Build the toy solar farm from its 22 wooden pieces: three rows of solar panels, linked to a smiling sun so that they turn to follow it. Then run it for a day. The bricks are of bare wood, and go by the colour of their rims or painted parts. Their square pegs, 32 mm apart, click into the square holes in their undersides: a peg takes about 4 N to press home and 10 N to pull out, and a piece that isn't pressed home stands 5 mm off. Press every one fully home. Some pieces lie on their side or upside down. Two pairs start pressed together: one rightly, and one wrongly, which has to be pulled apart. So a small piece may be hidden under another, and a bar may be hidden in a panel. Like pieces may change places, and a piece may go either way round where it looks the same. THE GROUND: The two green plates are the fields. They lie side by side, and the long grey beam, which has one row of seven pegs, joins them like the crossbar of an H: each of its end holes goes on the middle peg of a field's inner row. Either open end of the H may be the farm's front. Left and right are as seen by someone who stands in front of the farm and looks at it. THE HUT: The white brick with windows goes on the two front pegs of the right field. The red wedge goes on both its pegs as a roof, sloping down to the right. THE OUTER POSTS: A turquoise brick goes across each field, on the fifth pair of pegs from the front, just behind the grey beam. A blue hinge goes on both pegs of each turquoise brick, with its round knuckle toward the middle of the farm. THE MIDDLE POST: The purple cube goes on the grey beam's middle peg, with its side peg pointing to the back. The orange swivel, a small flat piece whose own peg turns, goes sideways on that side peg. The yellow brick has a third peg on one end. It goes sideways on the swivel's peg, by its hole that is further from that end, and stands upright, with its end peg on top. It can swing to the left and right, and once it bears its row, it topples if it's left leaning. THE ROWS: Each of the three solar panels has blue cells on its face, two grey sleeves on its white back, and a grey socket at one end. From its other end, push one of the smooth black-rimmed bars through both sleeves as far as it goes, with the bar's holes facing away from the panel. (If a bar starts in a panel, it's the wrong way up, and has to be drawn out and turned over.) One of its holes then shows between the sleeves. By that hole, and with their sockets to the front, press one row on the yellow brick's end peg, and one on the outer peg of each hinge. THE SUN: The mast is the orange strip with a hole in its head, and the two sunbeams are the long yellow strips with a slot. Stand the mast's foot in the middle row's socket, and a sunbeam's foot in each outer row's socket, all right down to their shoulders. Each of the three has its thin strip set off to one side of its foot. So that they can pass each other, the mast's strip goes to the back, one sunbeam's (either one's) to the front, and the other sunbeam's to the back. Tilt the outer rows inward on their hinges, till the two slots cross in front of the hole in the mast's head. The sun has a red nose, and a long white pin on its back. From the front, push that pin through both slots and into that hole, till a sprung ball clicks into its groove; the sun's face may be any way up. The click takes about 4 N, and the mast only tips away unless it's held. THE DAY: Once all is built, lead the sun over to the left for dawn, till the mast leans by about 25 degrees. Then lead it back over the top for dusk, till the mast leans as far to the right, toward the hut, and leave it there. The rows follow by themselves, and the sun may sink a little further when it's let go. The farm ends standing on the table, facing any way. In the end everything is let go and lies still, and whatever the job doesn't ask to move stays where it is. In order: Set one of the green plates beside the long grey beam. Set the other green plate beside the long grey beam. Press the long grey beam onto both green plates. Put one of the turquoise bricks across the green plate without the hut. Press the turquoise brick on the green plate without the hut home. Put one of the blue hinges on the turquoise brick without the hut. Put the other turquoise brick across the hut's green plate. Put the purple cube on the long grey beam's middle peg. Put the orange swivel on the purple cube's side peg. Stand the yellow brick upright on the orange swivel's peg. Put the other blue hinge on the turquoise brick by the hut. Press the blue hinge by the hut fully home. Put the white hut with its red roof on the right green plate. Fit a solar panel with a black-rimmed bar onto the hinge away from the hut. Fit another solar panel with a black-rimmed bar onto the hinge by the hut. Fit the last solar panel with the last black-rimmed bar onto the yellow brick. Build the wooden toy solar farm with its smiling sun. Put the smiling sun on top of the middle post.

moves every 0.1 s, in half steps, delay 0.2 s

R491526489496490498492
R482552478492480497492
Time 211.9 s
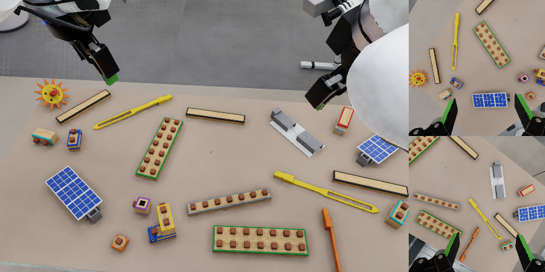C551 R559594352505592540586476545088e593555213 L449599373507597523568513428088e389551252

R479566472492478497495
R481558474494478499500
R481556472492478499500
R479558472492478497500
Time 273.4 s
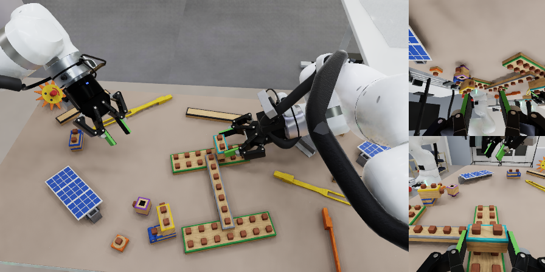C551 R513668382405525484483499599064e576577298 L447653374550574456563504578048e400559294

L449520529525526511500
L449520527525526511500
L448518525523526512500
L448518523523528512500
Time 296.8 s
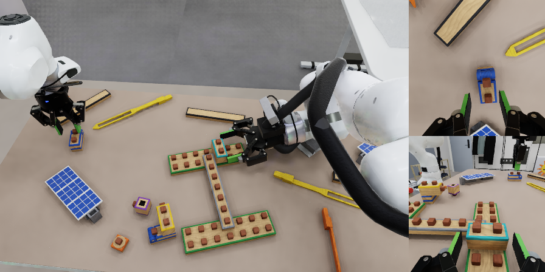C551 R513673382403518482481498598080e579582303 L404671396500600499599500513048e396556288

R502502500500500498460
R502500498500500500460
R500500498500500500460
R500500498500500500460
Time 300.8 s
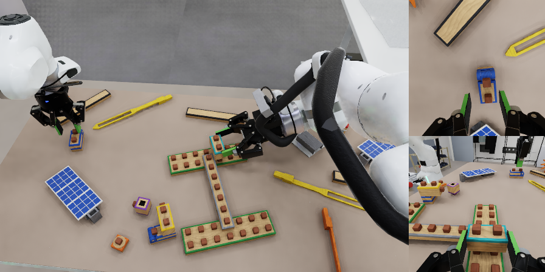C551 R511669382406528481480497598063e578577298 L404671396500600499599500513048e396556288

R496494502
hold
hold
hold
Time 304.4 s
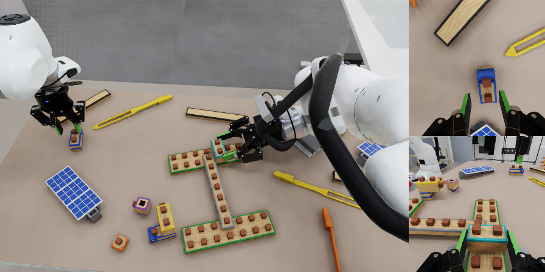C551 R512673382405527482481497598063e578579300 L404671396500600499599500513048e396556288

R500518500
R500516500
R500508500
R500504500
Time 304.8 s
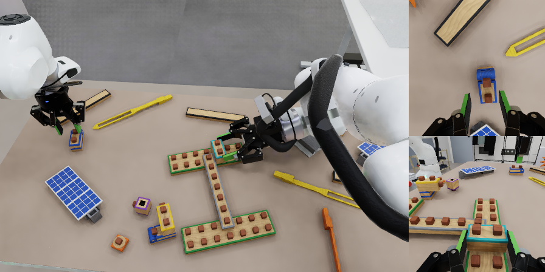C551 R512674382405526482481497598063e578580301 L404671396500600499599500513048e396556288

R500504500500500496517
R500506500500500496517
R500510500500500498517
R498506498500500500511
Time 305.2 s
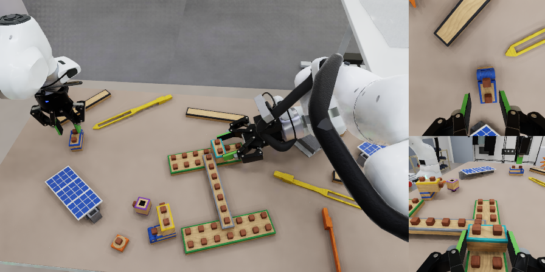C551 R512673382405527482480498598066e578580300 L404671396500600499599500513048e396556288

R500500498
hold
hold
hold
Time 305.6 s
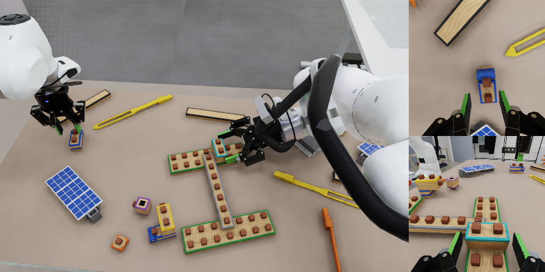C551 R512674382406527482480498598080e578580301 L404671396500600499599500513048e396556288

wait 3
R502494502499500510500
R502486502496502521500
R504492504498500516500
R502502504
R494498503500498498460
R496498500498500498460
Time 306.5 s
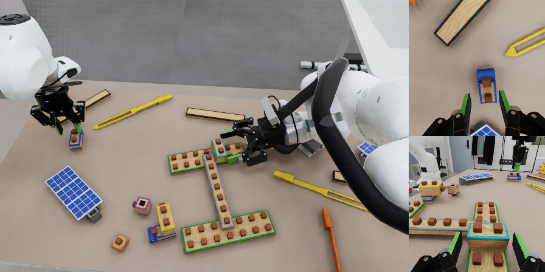C551 R513673382403518482481497598080e580582303 L404671396500600499599500513048e396556288

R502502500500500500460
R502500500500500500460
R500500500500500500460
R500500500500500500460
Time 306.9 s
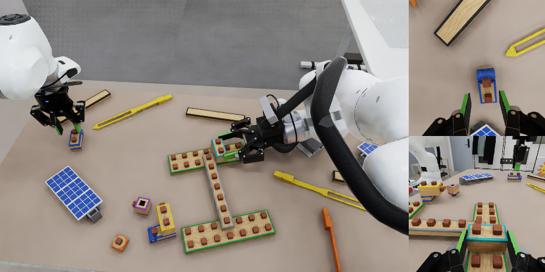C551 R512673382403519482481497598063e580582303 L404671396500600499599500513048e396556288

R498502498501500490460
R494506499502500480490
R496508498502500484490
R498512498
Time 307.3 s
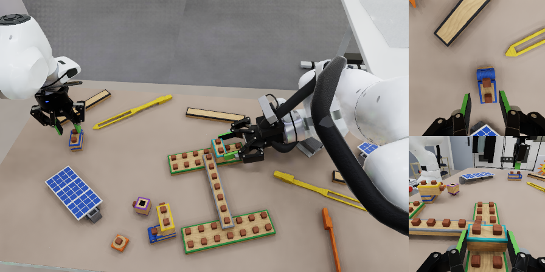C551 R512673382404523482481498598063e579581302 L404671396500600499599500513048e396556288

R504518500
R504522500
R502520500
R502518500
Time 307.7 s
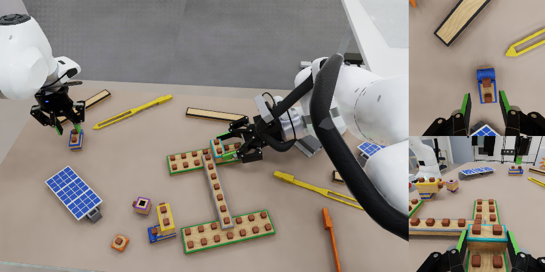C551 R511673382405526482481498598063e578580300 L404671396500600499599500513048e396556288

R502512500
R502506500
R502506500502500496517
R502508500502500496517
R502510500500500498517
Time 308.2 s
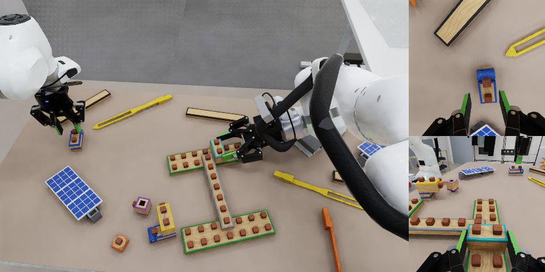C551 R511673382405526482481498598063e578580300 L404671396500600499599500513048e396556288

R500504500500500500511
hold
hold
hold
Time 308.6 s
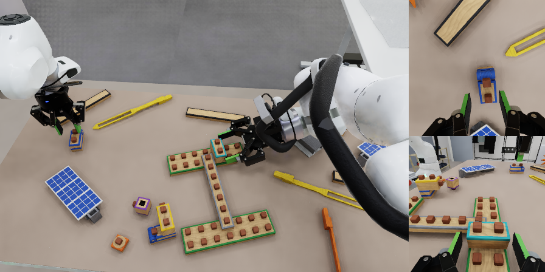C551 R512674382406528482481498598080e579580300 L404671396500600499599500513048e396556288

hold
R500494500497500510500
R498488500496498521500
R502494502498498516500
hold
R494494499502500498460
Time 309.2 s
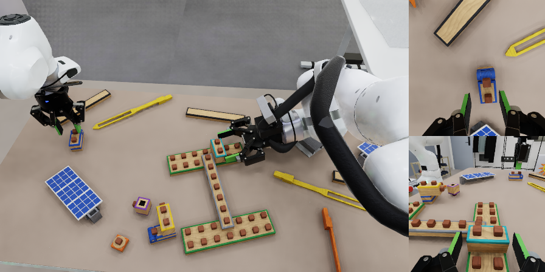C551 R512673382404519481481498598080e579581302 L404671396500600499599500513048e396556288

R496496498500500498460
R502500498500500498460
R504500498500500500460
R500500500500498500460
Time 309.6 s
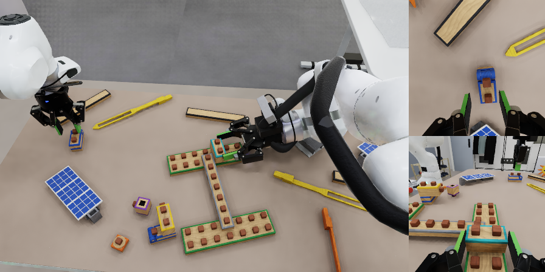C551 R511673382404519481481498598066e580582303 L404671396500600499599500513048e396556288

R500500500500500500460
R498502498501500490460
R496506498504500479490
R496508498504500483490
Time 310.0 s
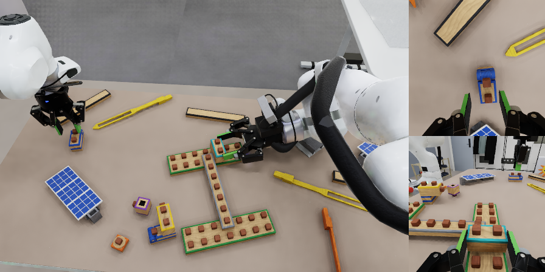C551 R512673382404520481480498598063e580582302 L404671396500600499599500513048e396556288

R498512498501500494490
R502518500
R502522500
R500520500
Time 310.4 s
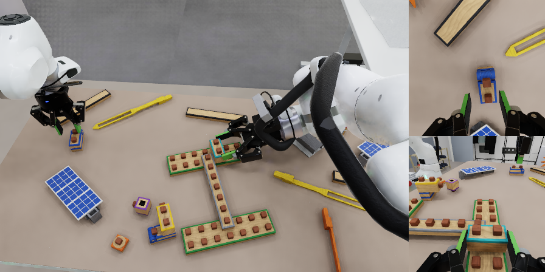C551 R511673382405527481480497598063e578579300 L404671396500600499599500513048e396556288

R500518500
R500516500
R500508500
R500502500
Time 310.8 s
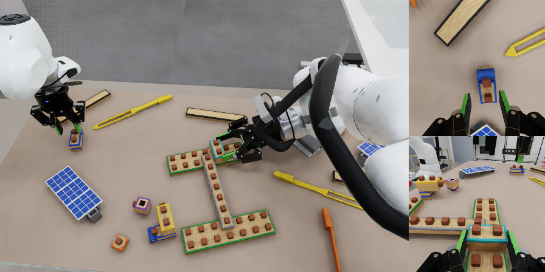C551 R511674382405527481480497598063e579580301 L404671396500600499599500513048e396556288

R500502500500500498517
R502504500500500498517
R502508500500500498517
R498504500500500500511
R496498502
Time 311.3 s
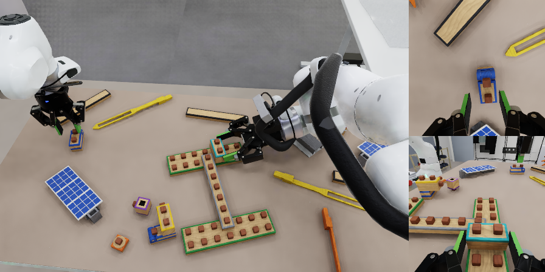C551 R511674382406527481480498598073e579580301 L404671396500600499599500513048e396556288

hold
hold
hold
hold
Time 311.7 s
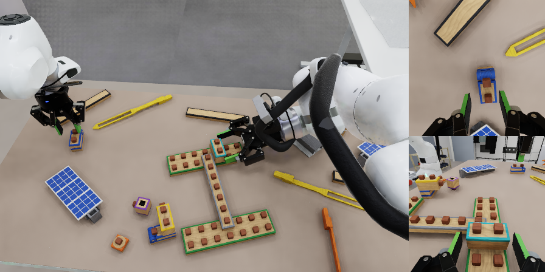C551 R511674382406527481480497598080e579580301 L404671396500600499599500513048e396556288

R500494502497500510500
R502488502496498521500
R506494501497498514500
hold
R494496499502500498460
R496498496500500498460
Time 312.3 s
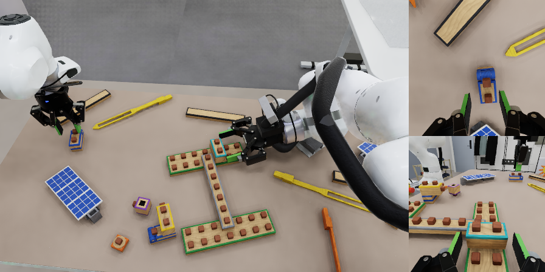C551 R512673383404518480479498598080e581583304 L404671396500600499599500513048e396556288

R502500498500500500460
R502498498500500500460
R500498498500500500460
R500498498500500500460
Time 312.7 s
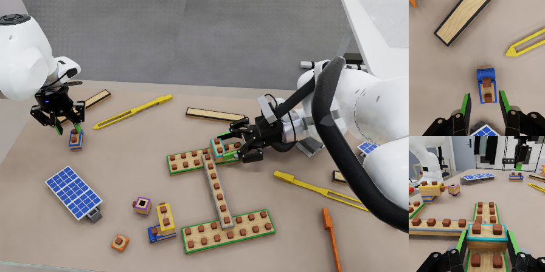C551 R512673382404519480479498598063e580583303 L404671396500600499599500513048e396556288

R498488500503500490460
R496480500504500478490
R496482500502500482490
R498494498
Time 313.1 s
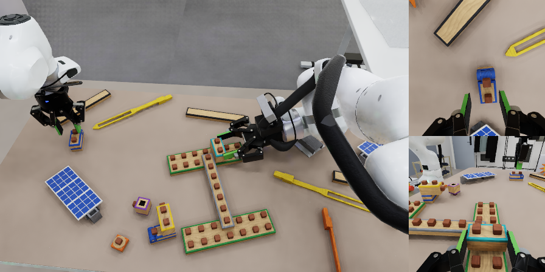C551 R512672383405523480479498598063e580581302 L404671396500600499599500513048e396556288

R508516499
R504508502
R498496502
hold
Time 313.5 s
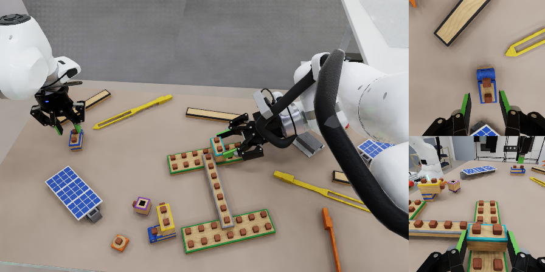C551 R512670382406529480479498598063e579578299 L404671396500600499599500513048e396556288

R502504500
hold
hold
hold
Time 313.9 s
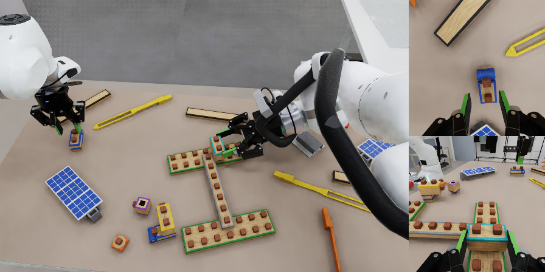C551 R511670382406529480479498598063e579578299 L404671396500600499599500513048e396556288

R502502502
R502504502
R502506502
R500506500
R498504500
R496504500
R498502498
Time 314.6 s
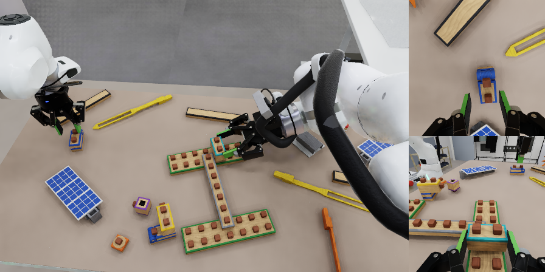C551 R512671383406529480479498598063e579579300 L404671396500600499599500513048e396556288

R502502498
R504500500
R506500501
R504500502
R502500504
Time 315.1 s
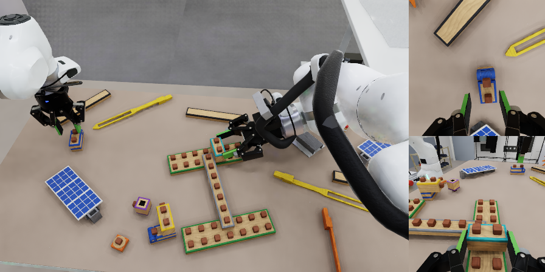C551 R512672382406528480479498598063e579579300 L404671396500600499599500513048e396556288

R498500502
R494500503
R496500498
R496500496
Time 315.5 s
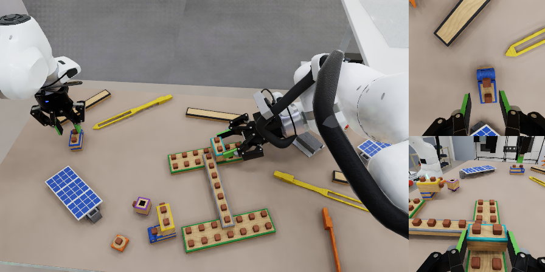C551 R512672383406528480479498598063e579579300 L404671396500600499599500513048e396556288

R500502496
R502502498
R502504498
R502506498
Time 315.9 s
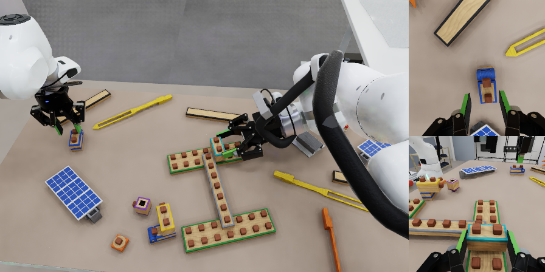C551 R511672383406528480479498598063e579579300 L404671396500600499599500513048e396556288

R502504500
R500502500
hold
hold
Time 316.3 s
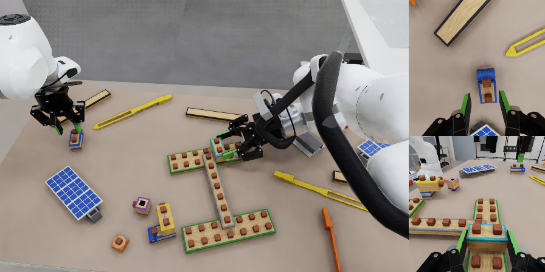C551 R512673383406528480479498598063e579580300 L404671396500600499599500513048e396556288

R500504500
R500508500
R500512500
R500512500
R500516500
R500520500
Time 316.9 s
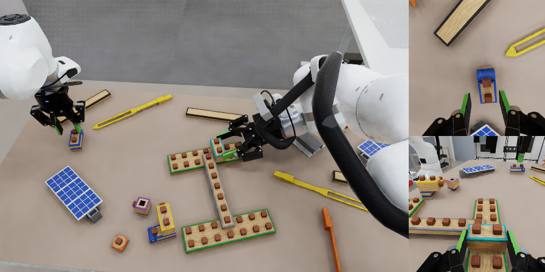C551 R512673383406528480479498598063e579580301 L404671396500600499599500513048e396556288

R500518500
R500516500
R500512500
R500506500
